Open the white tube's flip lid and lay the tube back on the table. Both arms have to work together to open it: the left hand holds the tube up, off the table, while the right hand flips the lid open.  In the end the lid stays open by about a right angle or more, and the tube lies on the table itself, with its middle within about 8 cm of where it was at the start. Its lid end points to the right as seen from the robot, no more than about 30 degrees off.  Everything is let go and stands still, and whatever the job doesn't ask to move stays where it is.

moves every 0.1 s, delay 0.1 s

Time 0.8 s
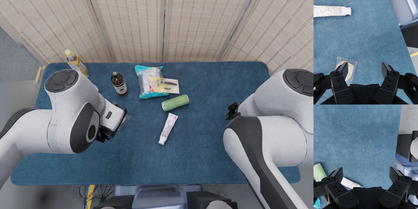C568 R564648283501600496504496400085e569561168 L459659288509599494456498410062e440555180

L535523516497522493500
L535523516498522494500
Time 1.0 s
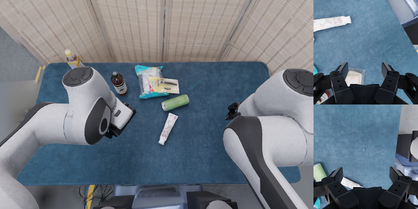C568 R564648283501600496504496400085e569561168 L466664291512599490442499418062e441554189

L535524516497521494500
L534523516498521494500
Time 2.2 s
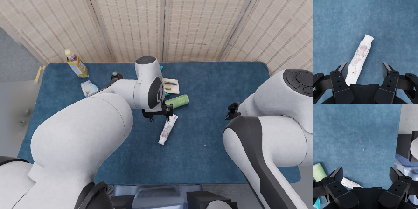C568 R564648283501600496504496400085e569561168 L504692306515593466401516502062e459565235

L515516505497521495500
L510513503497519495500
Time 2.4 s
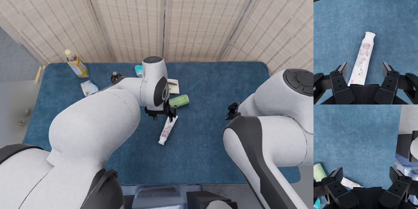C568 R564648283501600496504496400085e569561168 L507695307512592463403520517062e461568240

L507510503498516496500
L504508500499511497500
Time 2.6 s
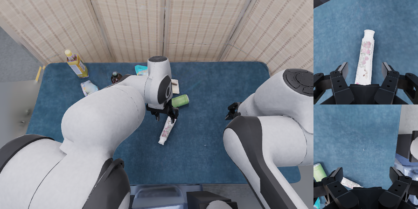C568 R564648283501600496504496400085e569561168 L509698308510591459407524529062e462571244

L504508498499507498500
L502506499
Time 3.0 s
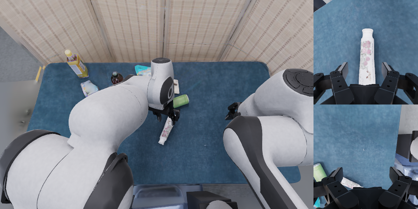C568 R564648283501600496504496400085e569561168 L511701307509590458411526537062e463573246

hold
hold
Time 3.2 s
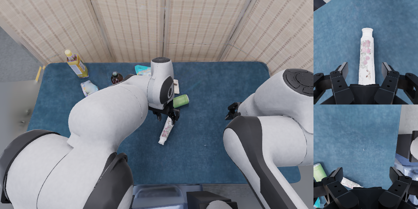C568 R564648283501600496504496400085e569561168 L511700307509590458411526537062e463573246

hold
L500506497
L500512495
L500522491500501500500
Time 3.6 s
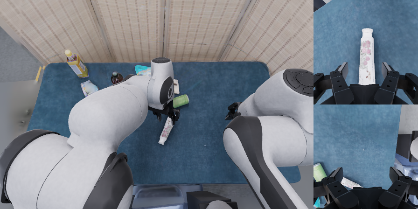C568 R564648283501600496504496400085e569561168 L511701307509590457411526537062e463574246

L500526490500502500500
L501527489
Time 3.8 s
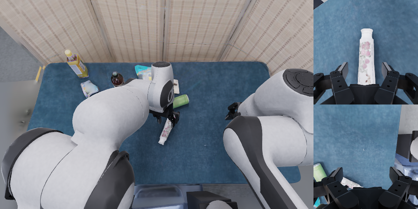C568 R564648283501600496504496400085e569561168 L510706305508590457411526538062e464575247

L501525490
L501520492
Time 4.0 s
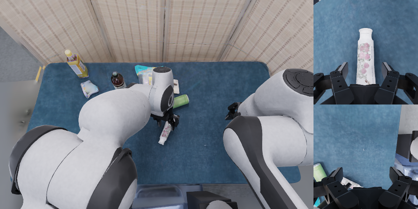C568 R564648283501600496504496400085e569561168 L511711302508590457411526538062e464576249

L501515493
L502508497
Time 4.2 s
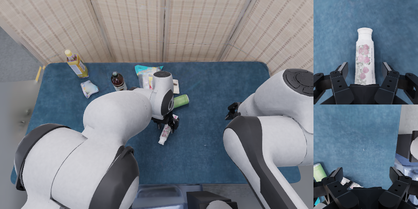C568 R564648283501600496504496400085e569561168 L511715301508590457411526539062e465577250

L502505498
L501503500501500500460
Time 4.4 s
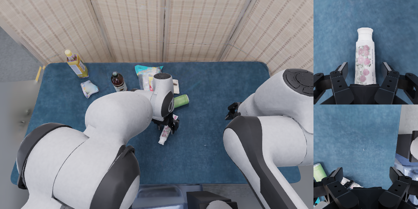C568 R564648283501600496504496400085e569561168 L511717300508590457412526539062e465578250

L500502500501500500460
L500501499500500500460
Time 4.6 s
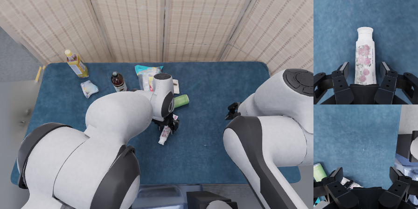C568 R564648283501600496504496400085e569561168 L511717300508590457412526539053e465578250

L500500499500500500460
L500500500500500500462
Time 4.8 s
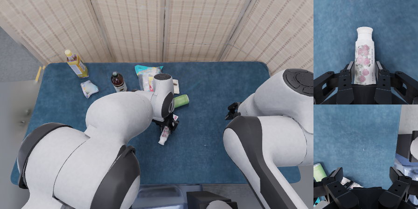C568 R564648283501600496504496400085e569561168 L511717300508590457412526539034e465578250

L500501500500500500470
L500501500500500500470
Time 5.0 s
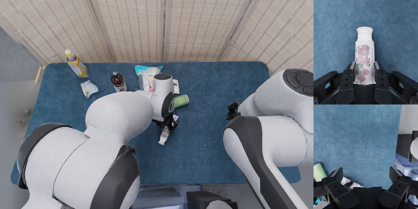C568 R564648283501600496504496400085e569561168 L511717300508590457412526539030e465578250

L500501500500500500470
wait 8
R496502502499501501465 L499487496
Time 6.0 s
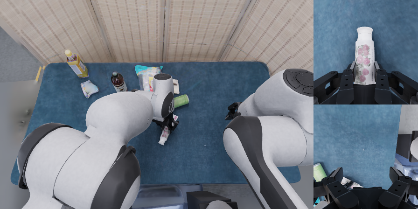C568 R564648283501600496504496400085e569561168 L511717300508590457412526539030e465578250

R492503504498502502465 L497474492
R486506509496502504468 L494459490501494501490
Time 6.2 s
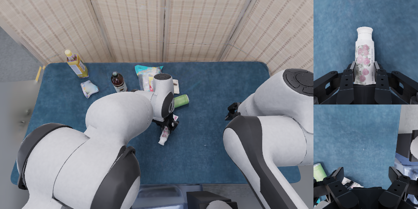C568 R563649283500600496503496400077e569561168 L511715299508590457412526539030e465576249

R482507513496503504477 L493454492501487501490
R480508513495503505486 L492464495501482502490
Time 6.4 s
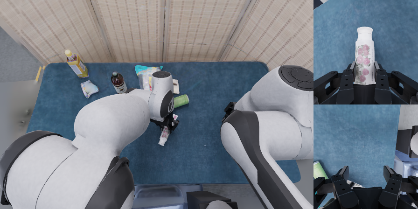C568 R560650285497600493501493400059e569559172 L510707298509591459409525534030e463571243

R480508512496503504495 L492473497502479502490
R480508512496503504500 L494477499502478503490
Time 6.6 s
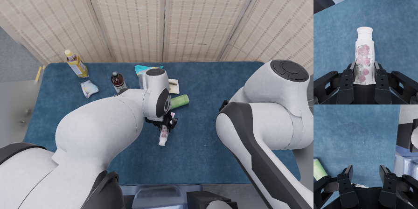C568 R556652287493599490499490401050e569557178 L508700297514591461405523520030e460567238

R480508513496503504500 L494476498503477502490
R480508512496503504500 L492476500502478503490
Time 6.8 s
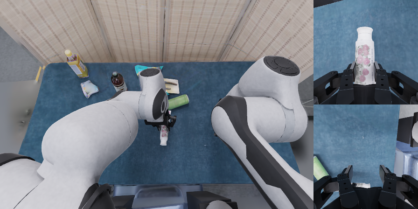C568 R552653289491599487498487401050e569556183 L507696297518592465402521504030e458564233

R480508512497503504500 L492477501503478503490
R480508511497503504500 L492478502502478503490
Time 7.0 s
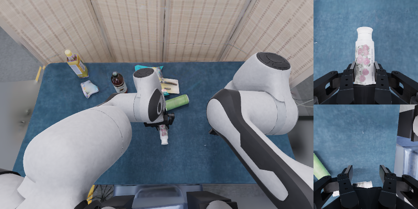C568 R549655291487598484496484401050e569554188 L506692297521593470402519489030e456561228

R479508512497503504500 L492478503503477502490
R480508512496502503500 L491479502502478502490
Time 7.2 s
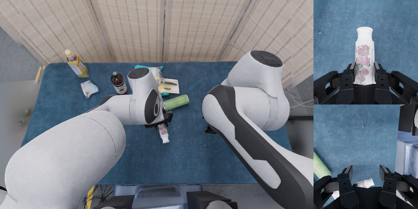C568 R544657293484597483494482402050e568554192 L504688298524594475405517473030e454559224

R479508512496502503500 L491480503502478502490
R478508510496503504500 L492481503502478503490
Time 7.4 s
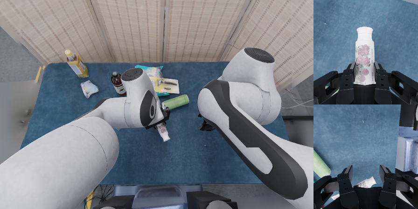C568 R540658295482596480493479402050e568553197 L502684299526594480411516458030e453557219

R479507510497503504500 L491482504503478503490
R479507510497503504500 L490482504503478503490
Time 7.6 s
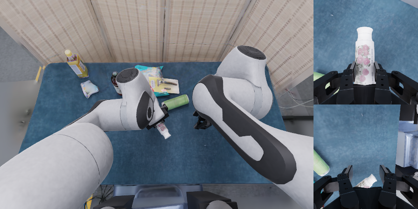C568 R536660297479595478492476403050e567553201 L501681300527595486419515444030e451556215

R478508510496503504500 L490482504502478503490
R478508510496503504500 L490484505502478503490
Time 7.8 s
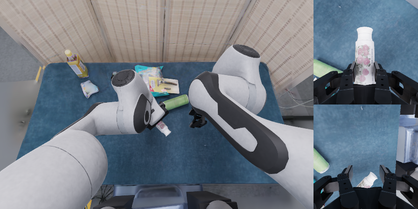C568 R532661298476594476490473404050e567553205 L499678301527596492429515431030e450555211

R479508509496503504500 L491485505502478503490
R477506507496503504500 L491486505503477504490
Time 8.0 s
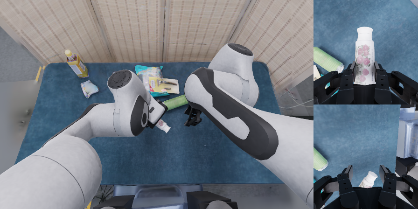C568 R528663300473593474489470405050e566554210 L497675303526596498441514421030e448554207

R477507507496503504500 L491485504503478504490
R480506506496503504500 L493487503502481503490
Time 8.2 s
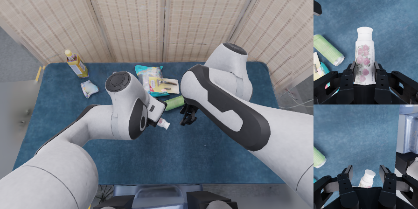C568 R523664301469591472488467406050e565554213 L495673304524597503455514412030e448554204

R483505504497502504500 L494490502502483502490
R488503502498502503500 L495493503502488502490
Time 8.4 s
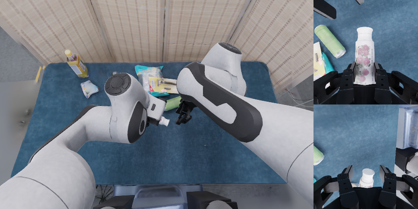C568 R519666302466589470487464407050e564554216 L494670304522597507467514407030e447553202

R490502501498501502500 L496494501501491502490
R494501501 L498495500500495501490
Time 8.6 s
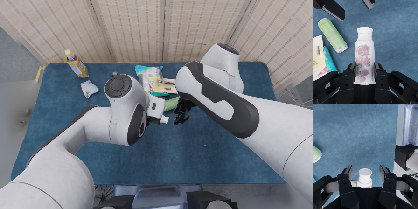C568 R517666302464588469487463408050e564555218 L493670305520597510475515405030e447553200

R497501501 L498496500
L500497499
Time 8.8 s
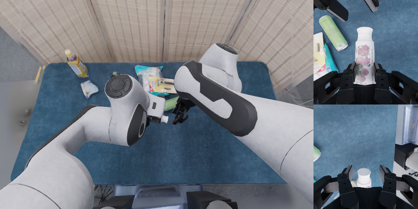C568 R516666302464588469487462408050e563555218 L493669305519598511477515404030e447553200

L499497499
L499497499
L499497499
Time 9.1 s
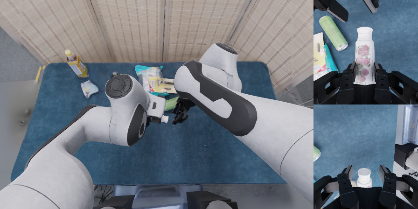C568 R516666302464588469487462408050e563555218 L493669305519598511477515404030e447553200

hold
hold
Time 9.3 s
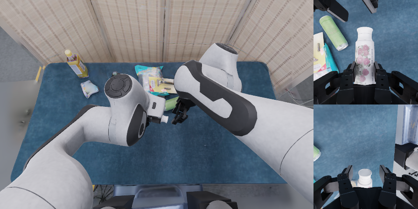C568 R516666302464588469487462408050e563555219 L493669305519598511477515404030e447553199

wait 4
R495504500
R489508500
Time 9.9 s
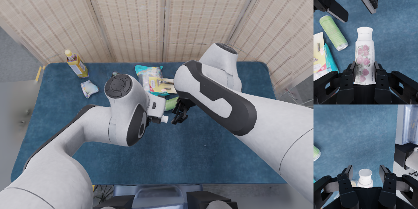C568 R516666302464588469487462409050e563555219 L492668305519598511477515404030e447553199

R485513499
R486515498500500499500
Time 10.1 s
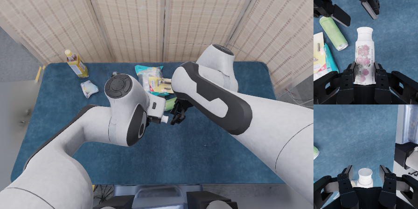C568 R513668302464588468487462409050e563555220 L492668305519598511477515404030e447553199

R492511498
R496507499
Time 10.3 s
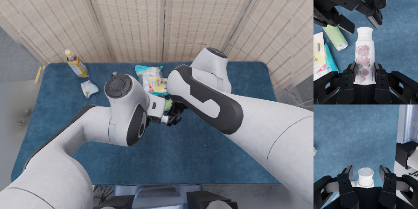C568 R511671302465588468487461409050e562556222 L492668305519598511477515404030e447553199

R499502500501501500460
R500501500501500500460
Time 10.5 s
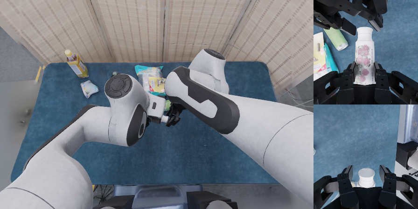C568 R510672301465588468487461409048e562556222 L492668305519598511477515404030e447553199

R500501499501500500460
R500500499500500500462
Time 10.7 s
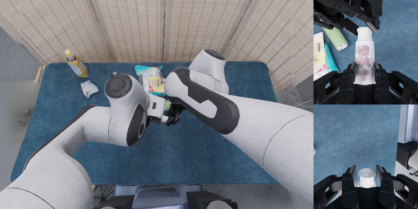C568 R510672301464588468487461409034e561556222 L492668305519598511477515404030e447553199

R501500500500500499470
R501500500501500499471
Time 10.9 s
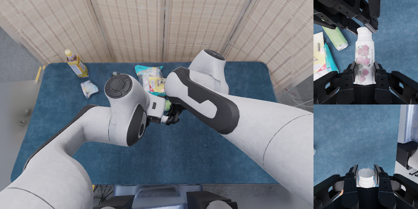C568 R510672301464588468487461409029e561556222 L492668305519598511477515404030e447553199

R501500500501500500471
hold
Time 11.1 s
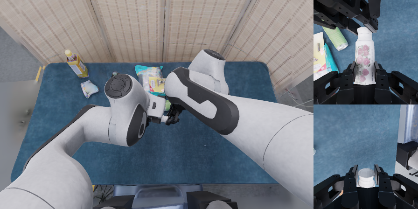C568 R510672301465588468487462409029e561556222 L492668305519598511477515404030e447553199

hold
hold
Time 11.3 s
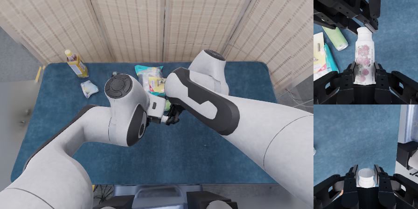C568 R510672301465588469486462409029e562556222 L493668305519598511477515404030e447553199

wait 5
R500500500500502504490 L499502500499499497490
R501501499501504508490 L498504499499498494490
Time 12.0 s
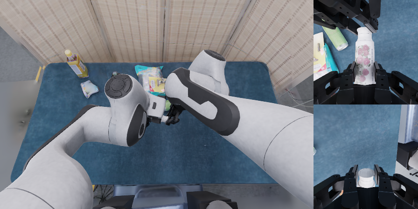C568 R510672301464588469487462408029e562556222 L492668305519598511478515404030e447553199

R501502499502507515490 L497507498498495488490
R501503498504508519490 L497509497498494485490
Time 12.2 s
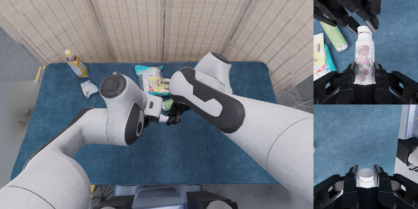C568 R510673301456585471486462409029e562555221 L492669305525596510481515403030e446553199

R501503498504509522490 L497510497498493483490
R501503498504508521490 L498510497498494483490
